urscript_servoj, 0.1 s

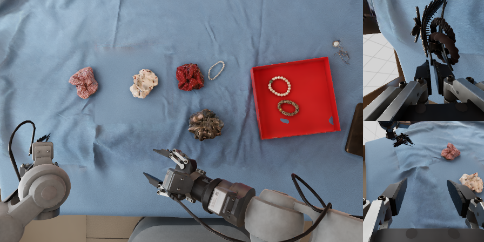R joints 12 43 -80 114 68 -9 4, 392 95 247, 28 78 -56, 94 -34 -1, 60. L joints 17 -29 51 -100 -122 41 -85, 361 467 97, 2 58 -82, -1 -82 -58, 6. Camera 459 -1 855, 5 4 -100, 1 -100 -4
servoj([0.2099, 0.7563, -1.4032, 1.9932, 1.1843, -0.1570, 0.0744]) # right
rq_move(102) # right
servoj([0.2979, -0.4984, 0.8836, -1.7417, -2.1249, 0.7174, -1.4916]) # left
rq_move(239) # left

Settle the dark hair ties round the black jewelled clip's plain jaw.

rq_move(103) # right
servoj([-0.0507, -0.6171, 1.4402, -1.7471, -2.1375, 0.6002, -1.5285]) # left
rq_move(255) # left
